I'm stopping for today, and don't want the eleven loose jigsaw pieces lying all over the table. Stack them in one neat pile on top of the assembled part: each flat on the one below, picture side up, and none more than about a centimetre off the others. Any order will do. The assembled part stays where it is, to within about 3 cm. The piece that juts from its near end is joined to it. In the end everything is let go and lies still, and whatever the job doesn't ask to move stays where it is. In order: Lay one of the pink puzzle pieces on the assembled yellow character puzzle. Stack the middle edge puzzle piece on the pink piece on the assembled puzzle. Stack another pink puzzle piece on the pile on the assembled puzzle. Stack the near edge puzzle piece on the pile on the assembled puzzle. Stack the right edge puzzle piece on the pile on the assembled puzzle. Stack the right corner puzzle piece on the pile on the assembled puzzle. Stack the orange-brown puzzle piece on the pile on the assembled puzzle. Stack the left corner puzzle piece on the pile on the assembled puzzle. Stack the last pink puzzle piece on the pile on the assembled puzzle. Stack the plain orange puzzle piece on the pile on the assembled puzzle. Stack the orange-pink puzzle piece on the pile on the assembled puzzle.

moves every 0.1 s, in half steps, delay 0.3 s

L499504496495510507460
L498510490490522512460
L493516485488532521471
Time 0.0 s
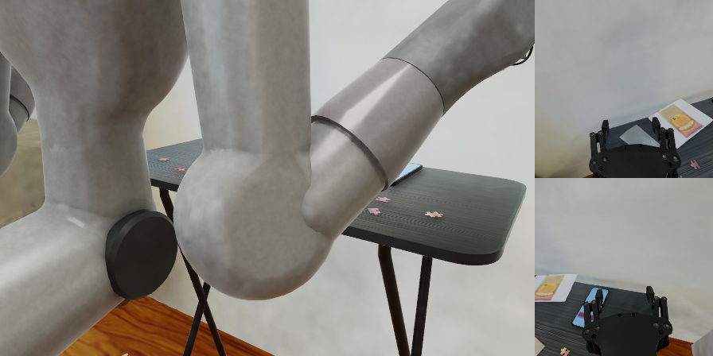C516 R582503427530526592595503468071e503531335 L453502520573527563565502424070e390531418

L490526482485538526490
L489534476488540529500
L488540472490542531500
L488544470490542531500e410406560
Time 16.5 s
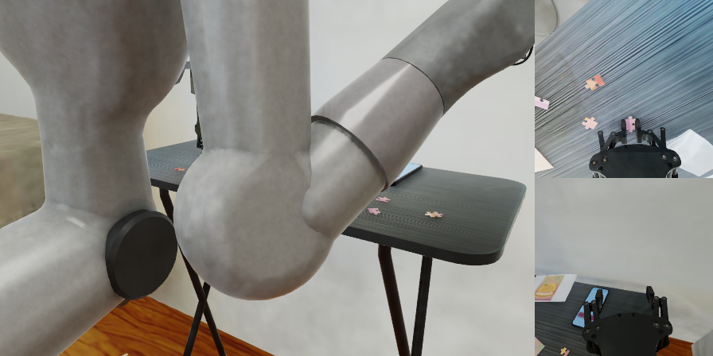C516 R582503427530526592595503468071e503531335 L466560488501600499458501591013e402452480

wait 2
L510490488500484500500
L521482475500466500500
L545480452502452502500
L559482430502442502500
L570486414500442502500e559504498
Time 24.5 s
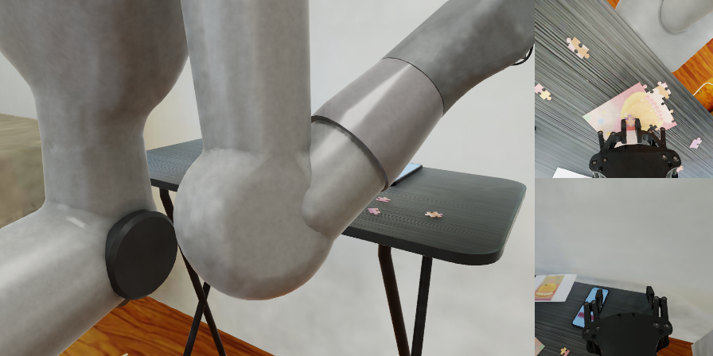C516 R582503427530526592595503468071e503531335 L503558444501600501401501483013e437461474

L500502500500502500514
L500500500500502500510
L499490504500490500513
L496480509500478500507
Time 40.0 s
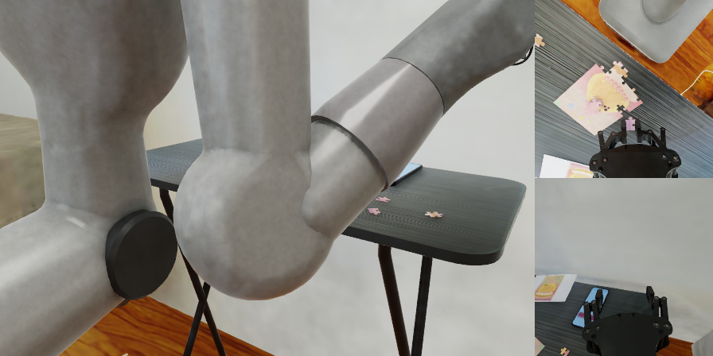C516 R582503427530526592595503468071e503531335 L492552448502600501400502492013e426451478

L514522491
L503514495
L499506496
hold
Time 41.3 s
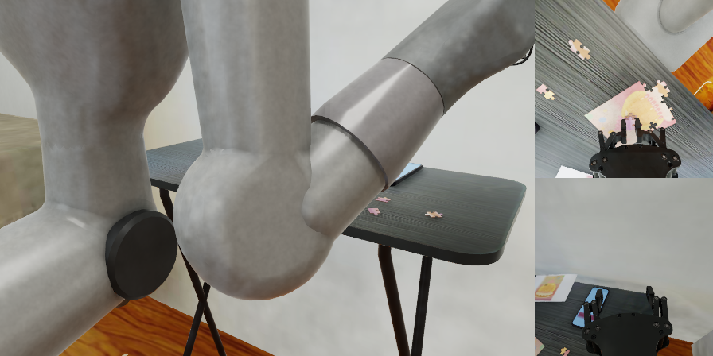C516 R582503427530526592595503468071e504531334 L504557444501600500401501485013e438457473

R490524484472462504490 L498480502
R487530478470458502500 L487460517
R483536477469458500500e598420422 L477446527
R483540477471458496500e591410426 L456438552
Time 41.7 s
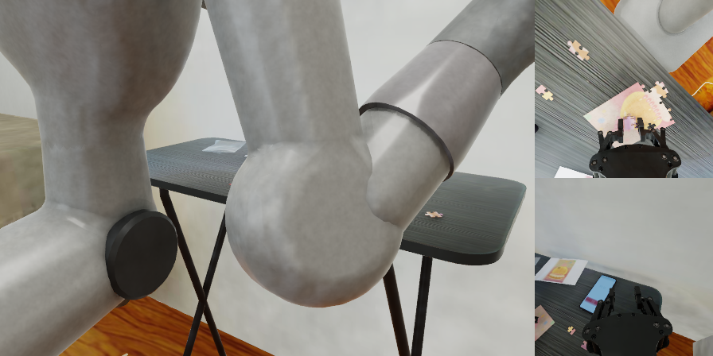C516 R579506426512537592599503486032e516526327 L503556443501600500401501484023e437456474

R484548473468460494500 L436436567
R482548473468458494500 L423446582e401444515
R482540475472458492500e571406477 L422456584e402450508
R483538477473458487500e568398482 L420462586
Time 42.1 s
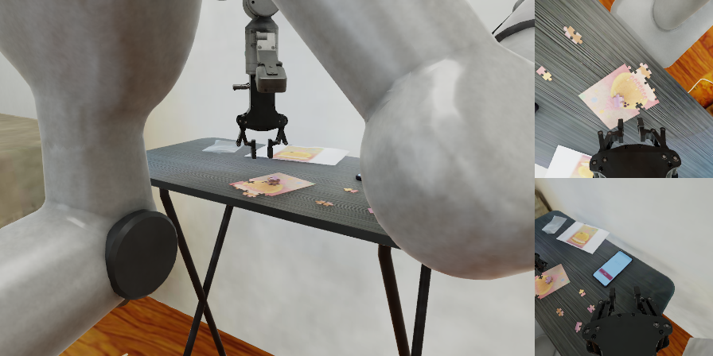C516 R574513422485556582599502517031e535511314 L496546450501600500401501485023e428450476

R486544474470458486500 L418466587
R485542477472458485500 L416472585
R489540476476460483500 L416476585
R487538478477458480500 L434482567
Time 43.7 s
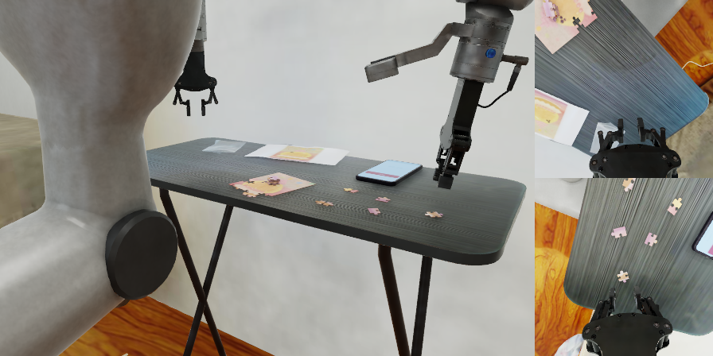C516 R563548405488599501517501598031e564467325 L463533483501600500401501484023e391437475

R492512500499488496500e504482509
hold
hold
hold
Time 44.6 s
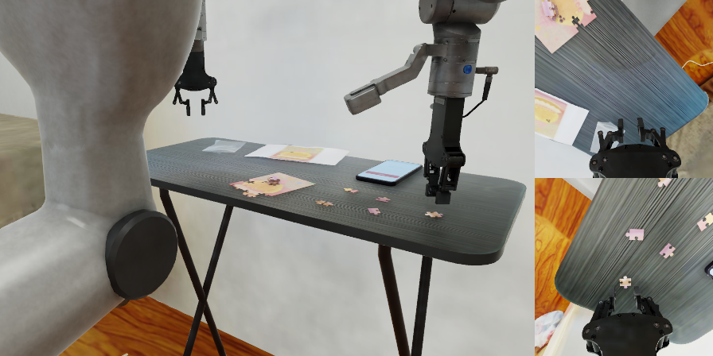C516 R562553405500600499498501600031e565466327 L463533484501600500401501484023e391436475

R500522498
R500514498
R502510498e504486507
R502508498e504484507
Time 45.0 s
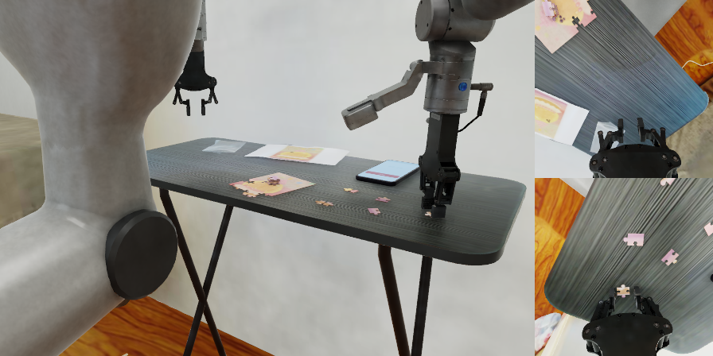C516 R561559406500600499497501600031e565467329 L463533484501600500401501484023e391436475

R504504497
R504504497
R502504498
R502504498
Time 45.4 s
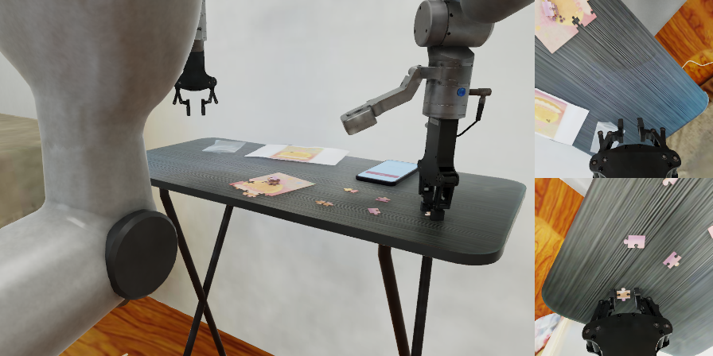C516 R561560406500600499497501600030e565466330 L463533484501600500401501484023e391436475

R502504498
R501504496
R501504496
R501504496
R501504496
R501504496
R501504496
R501504496
R501504496
R501504496500502498492
R501504496500502498492
R501504496498500500485
R501504496498500500489
R502494498500502500493
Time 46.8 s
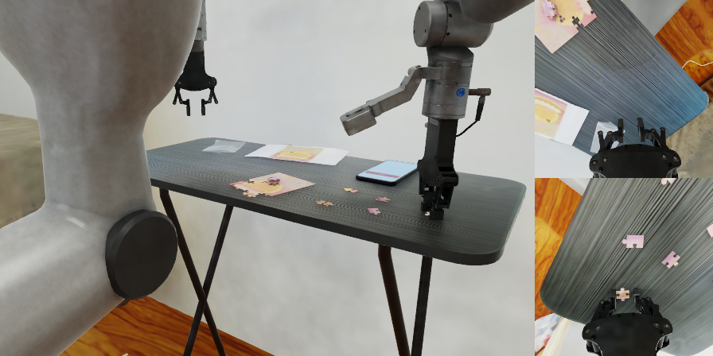C516 R561560406500600500498500600026e565466330 L463533484501600500401501484023e391436475

R500486498500500500494e502482500
R500486500500500500494e502482502
R504490507502500498494
R499494506502500500504
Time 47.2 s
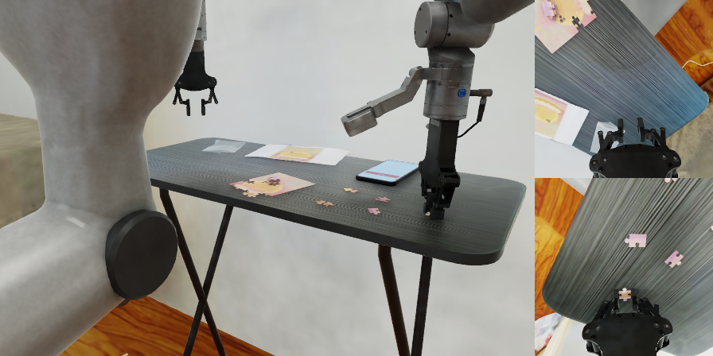C516 R561560405500600499498501600018e565465330 L463533484501600500401501484023e391436475

R499496506
R499496506
R499496506
R501496504
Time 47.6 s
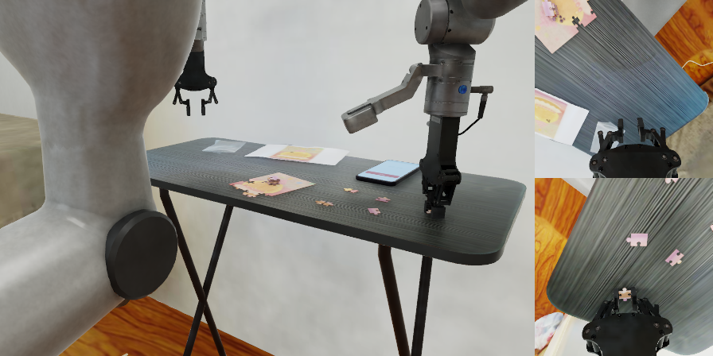C516 R562559405500600499498501600018e566464330 L463533484501600500401501484023e391436475

R501498504
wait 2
R488488509
R473476518500498500500
R443472539500494500500
R421474553500492500500
R403480563500492500500
R396484567500492500500
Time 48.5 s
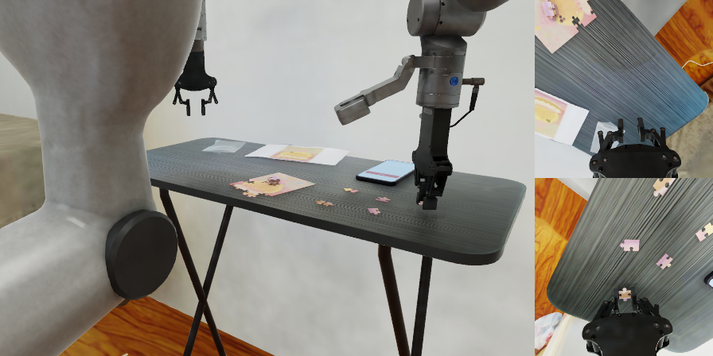C516 R558556408500600499497501600018e566463333 L463533484501600500401501484023e391436475

R390490570500492500500e496488609
R392494570500492500500e487484615
R400498568500492498500
R398502568500492500500
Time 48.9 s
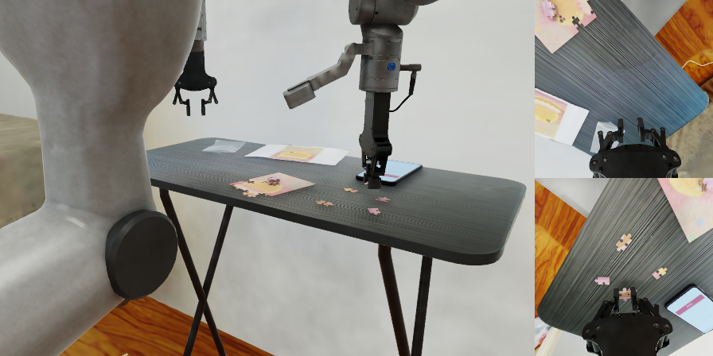C516 R538552421500600499493501600018e567464349 L463533484501600500401501484023e391436475

R399508566500492500500
R406512559500494500500e452496602
R426516544500494500500e458488580
R452518535500494498500
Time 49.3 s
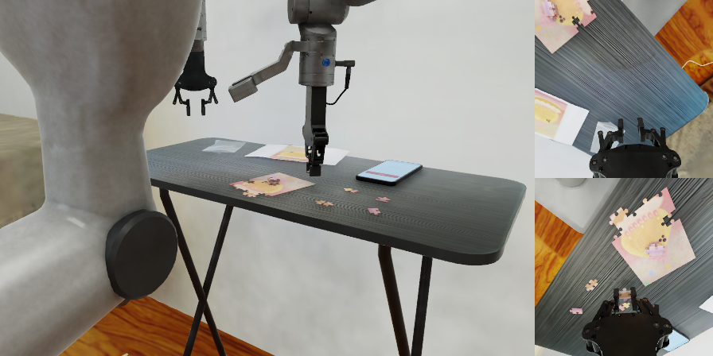C516 R517552435500600499488501599018e562463371 L463533484501600500401501484023e391436475

R475518519
R487518507
R496512501e492484512
R500508498e494482509
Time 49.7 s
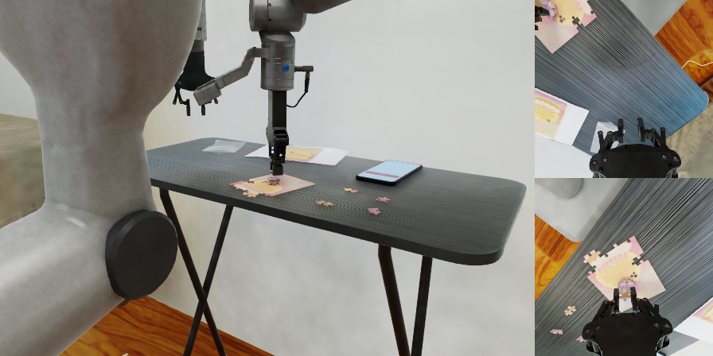C516 R504555444500600500484500599018e554463386 L463533484501600500401501484023e391436475

R506500501
hold
hold
hold
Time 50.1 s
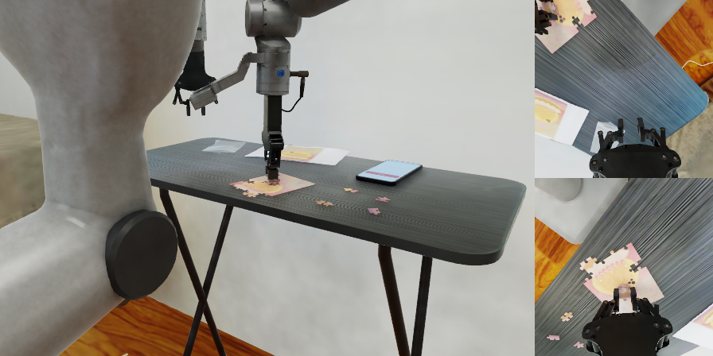C516 R502556444500600499484501599018e553462388 L463533484501600500401501484023e391436475

hold
R502500500500500498514
R502500500500500498512
R504492497500484500500
R505486495500470500495e498458502
R526478478500456498494e509442484
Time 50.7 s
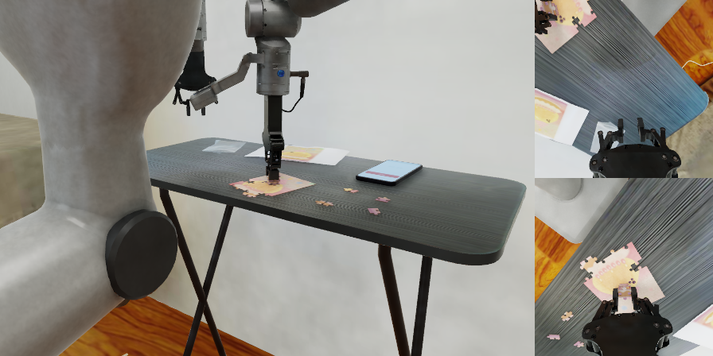C516 R502556444500600499484501599025e553461388 L463533484501600500401501484023e391436475

R546474464502446498500
R567480447502444498500
R574488435500444498500
R575494431498444500500
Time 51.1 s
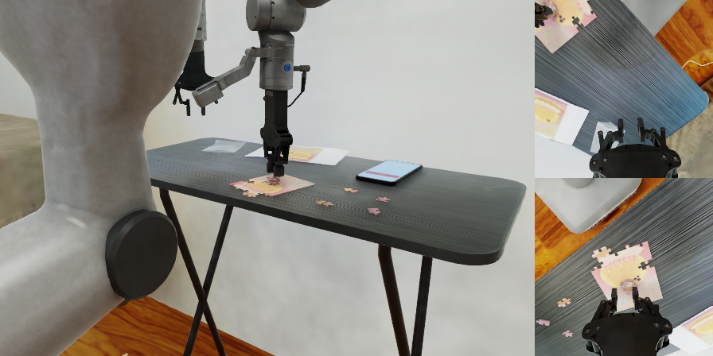C516 R505553441500600499459501591024e554454386 L463533484501600500401501484023e391436475

R576498433500446500500e528470419
R578504433500446500500e525480417
R577508429498444500500
R570514434498446500500
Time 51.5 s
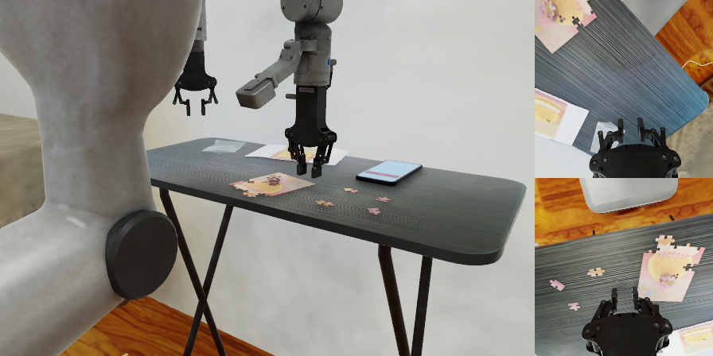C516 R520552429501600500425501566024e561448371 L463533484501600500401501484023e391436475

R561516440500446500500
R545516452500454500500e511530434
R533518462498464502500e508530449
R512518479498478502500
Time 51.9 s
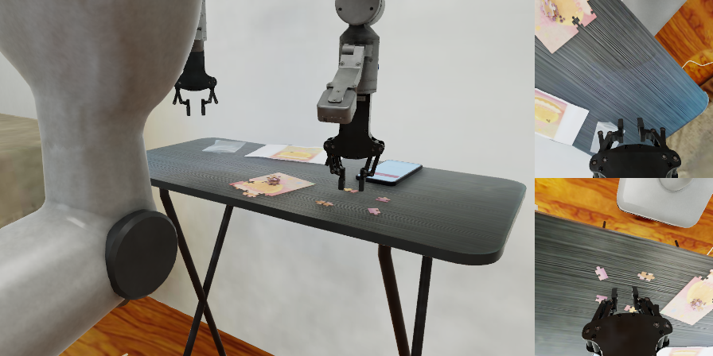C516 R535554416502600501404502528024e565447355 L463533484501600500401501484023e391436475

R506516489498490500500
R501508496
hold
hold
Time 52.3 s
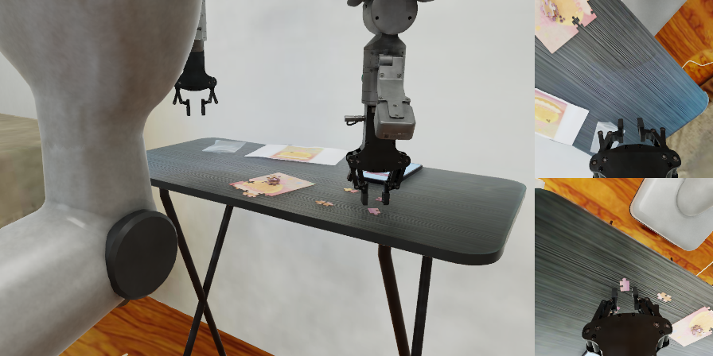C516 R541557410502600500400502505024e567451347 L463533484501600500401501484023e391436475

hold
R500510498
R499518496
R497518496
R498514498
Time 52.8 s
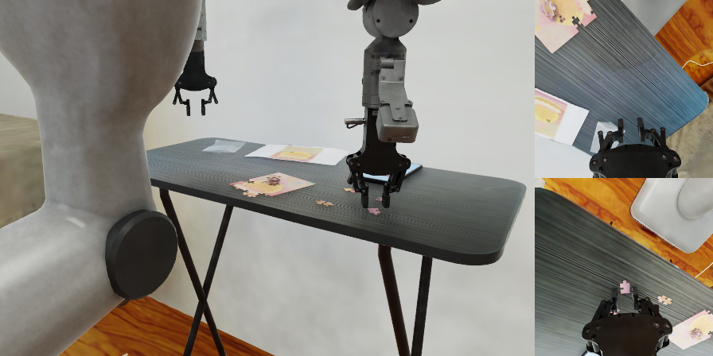C516 R541558410502600500400502504024e567452347 L463533484501600500401501484023e391436475

R500510498500498502493
R500506498500498502493
R502506498500502500487
R504504499500502498491
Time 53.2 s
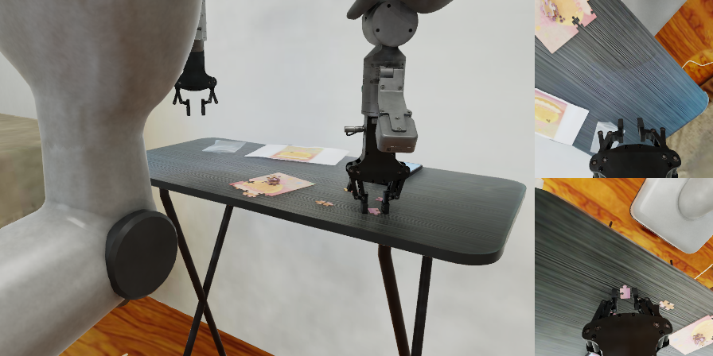C516 R541560410501600500400501504023e567453347 L463533484501600500401501484023e391436475

R502494498500500498495
R502486498
R500488498
R500496500500500500504
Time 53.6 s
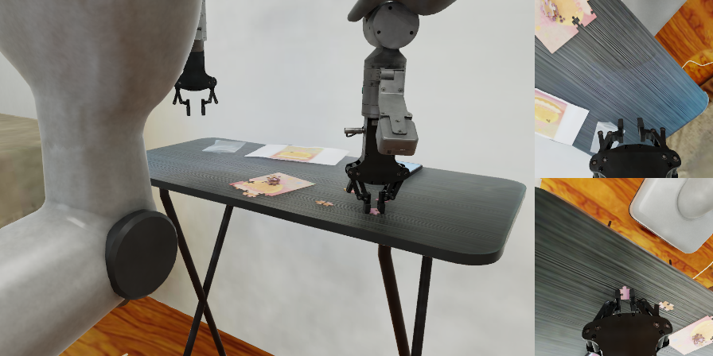C516 R541561410501600501400501504014e567453347 L463533484501600500401501484023e391436475

hold
hold
R491488506500516500500
R484476512500530500500
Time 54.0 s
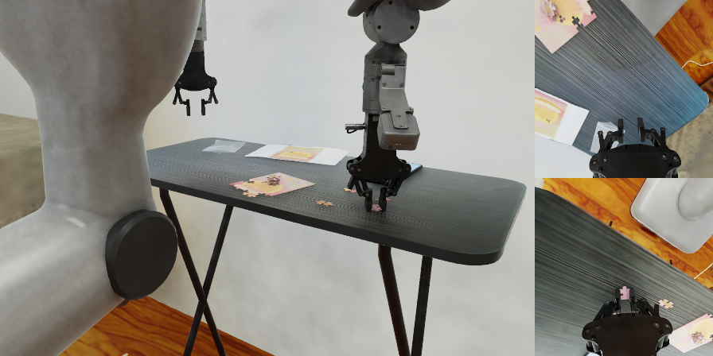C516 R541559409502600501400502503014e567452346 L463533484501600500401501484023e391436475

R468470533500542500500
R453472547500552500500
R443478561500554498500
R438482566502554498500
R434488567502554498500e482506579
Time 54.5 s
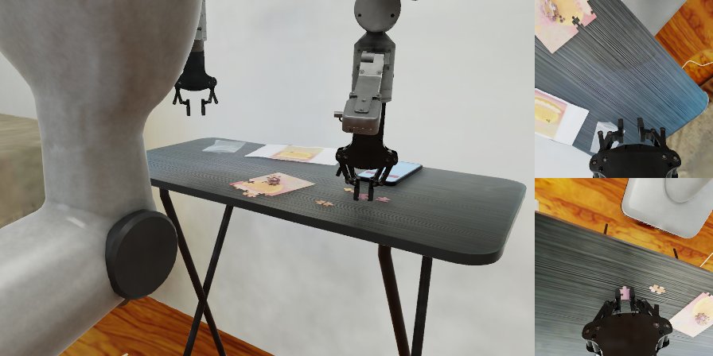C516 R536555413500600500405500530014e566450351 L463533484501600500401501484023e391436475

R430494564500556500500
R428500564500556500500
R428502564500556500500
R431508560500554500500
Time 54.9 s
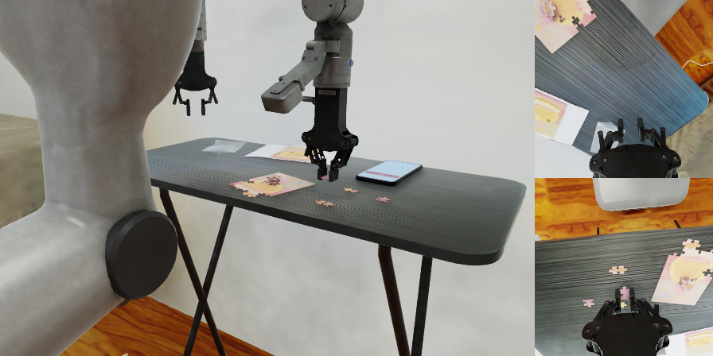C516 R523552426501600500425501567014e563449367 L463533484501600500401501484023e391436475

R436512554500554500500e460514572
R451516539498548502500e465510556
R468518531500540500500
R483518516500524500500
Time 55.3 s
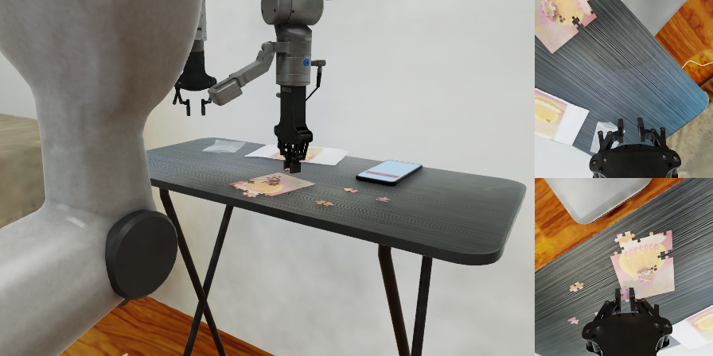C516 R509552439501600500460501591014e557453382 L463533484501600500401501484023e391436475

R487516507500512500500
R496508501
R496502501
hold
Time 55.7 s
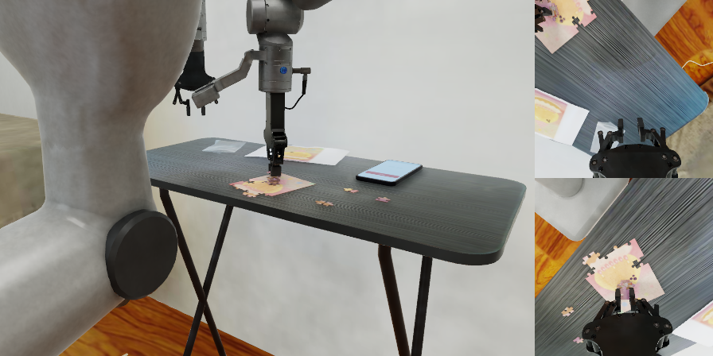C516 R503556444501600499483501598014e552455389 L463533483501600500401501484023e391436475

hold
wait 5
R500500498498500500514
R500500498498500500510
R504492499500490502513
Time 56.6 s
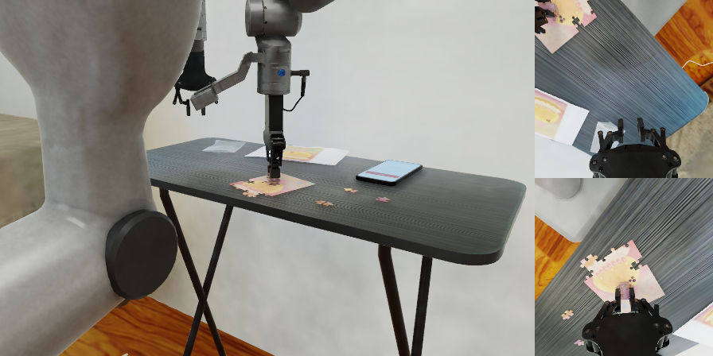C516 R503556444501600499484501599014e552456390 L463533483501600500401501484023e391436475

R507484496500480502507
R539476484502470498505e515456474
R565474470500464498500e523448456
R596480459502464498500
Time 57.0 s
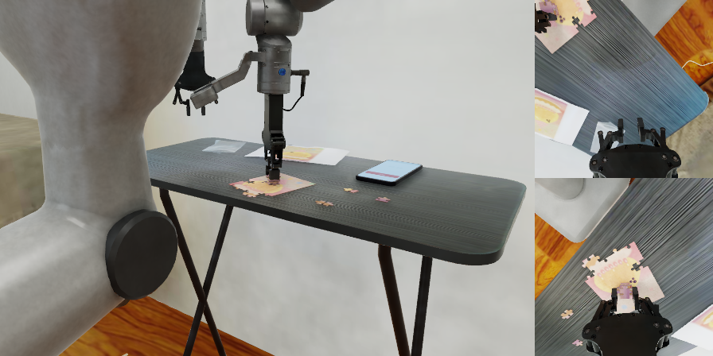C516 R503555444500600499479501598027e552455389 L463533483501600500401501484023e391436475

R608490451502464498500
R613500446500464498500
R609504446500464498500
R604510450500464500500
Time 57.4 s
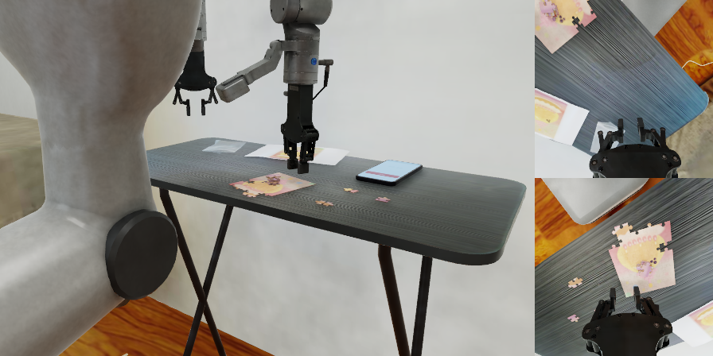C516 R516551438500600500454500589030e557448379 L463533483501600500401501484023e391436475

R596516451498464500500
R576520464500472498500
R557520472500478498500e512524459
R531518483498484500500e509526474
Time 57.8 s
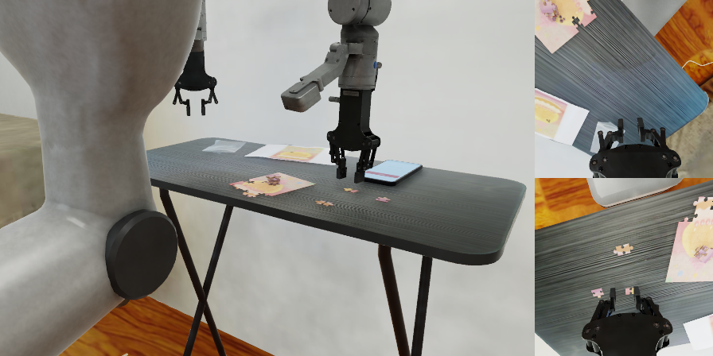C516 R537553427500600500431501572030e563446364 L463533483501600500401501484023e391436475

R514516491498494502500
R505508497
R505502497
R504502499
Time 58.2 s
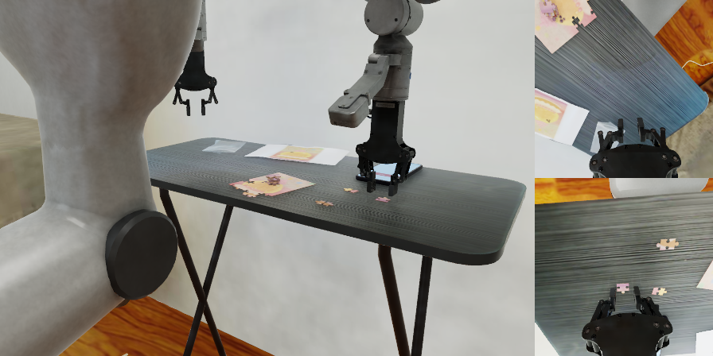C516 R547557423501600499421501561030e566449357 L463533483501600500401501484023e391436475

R502502500
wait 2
R502508498
R499516496
R499518496
R499516496
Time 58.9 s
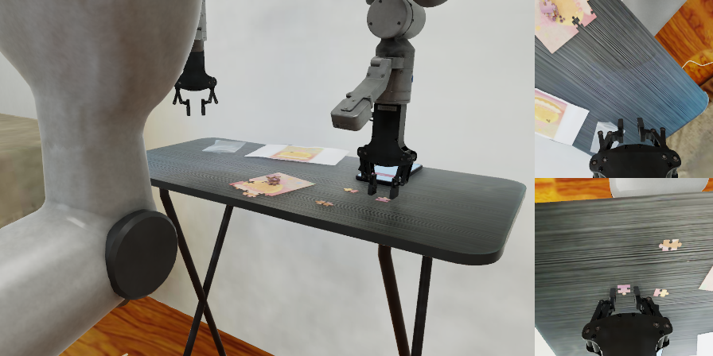C516 R547558422500600499420501560030e566450357 L463533483501600500401501484023e391436475

R500510498500500498493
R500506498500500498493
R500504498500500500485e501510496
R499504496500500500488e503510493
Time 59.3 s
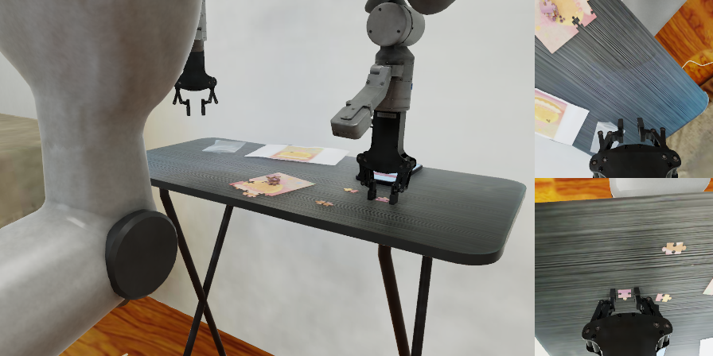C516 R547560422501600499420501560029e566451357 L463533483501600500401501484023e391436475

R501494496500500500493
R502486498500500500495
R500488500500500500494
R500494500500500500494
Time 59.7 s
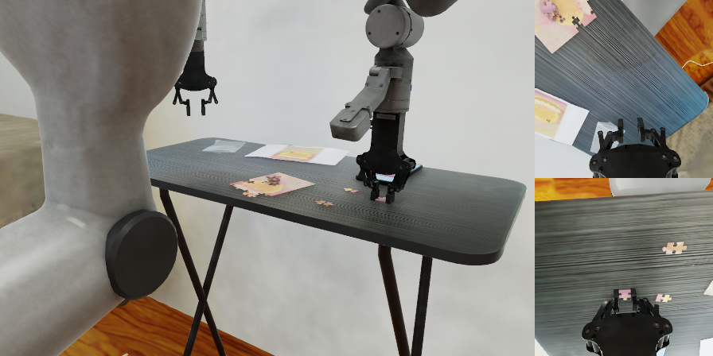C516 R547561422501600500420501560018e566452357 L463533483501600500401501484023e391436475

R498496500500500500504
hold
hold
R486482509500512500500
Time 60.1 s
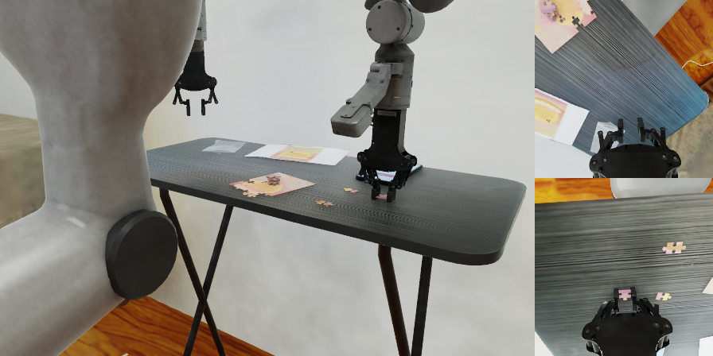C516 R547559422501600499420501560019e566452356 L463533483501600500401501484023e391436475

R473466516500524500500
R438462536502534500500
R410466550502542500500
R384476559500542500500
R374486563500544500500
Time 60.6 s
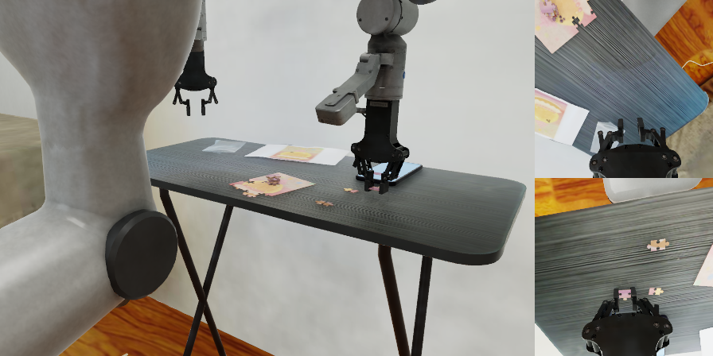C516 R543555424501600499429502571019e565451359 L463533483501600500401501484023e391436475

R377500559500544500500
R387506554500542500500
R413516541500536502500
R433520530500530502500
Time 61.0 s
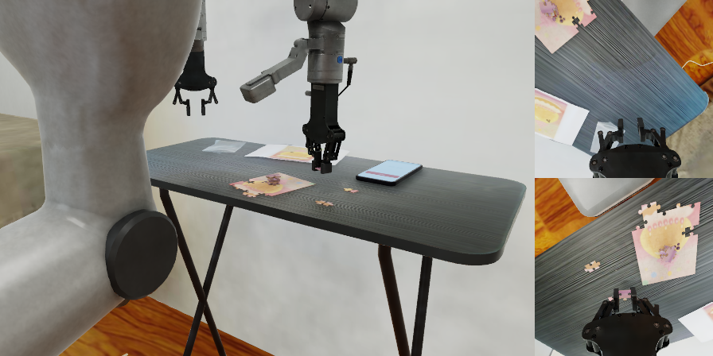C516 R521551436501600499457501590019e560451374 L463533483501600500401501484023e391436475

R463520516500520500500e475506536
R479518508500510500500e483498524
R499510504
R500504502
